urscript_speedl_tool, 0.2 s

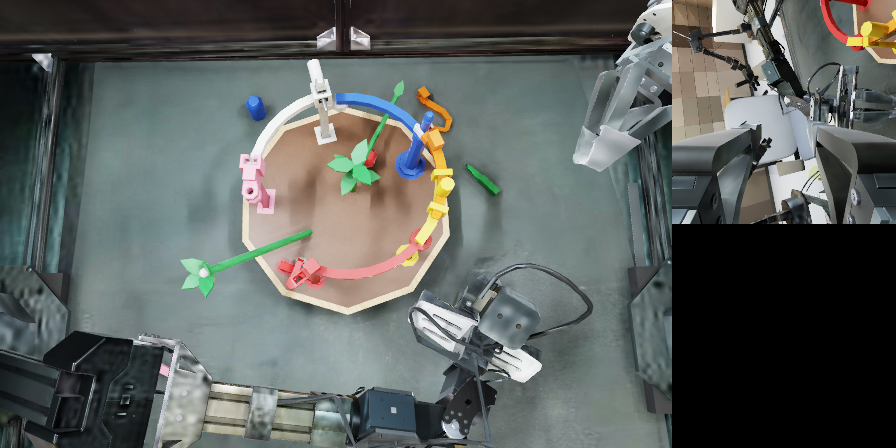R 201 399 146, -59 43 -69, 21 90 38, 34. L 187 669 71, 42 51 75, -87 0 49, 5. Camera 718, -1 98 22, 100 1 0

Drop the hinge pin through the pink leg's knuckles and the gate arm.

speedl(in_tool([0.000, -0.001, -0.001, 0.00, 0.00, 0.00]), a=5) # right
rq_move(115) # right
speedl(in_tool([-0.030, -0.002, -0.027, -0.01, 0.01, -0.01]), a=5) # left
rq_move(255) # left
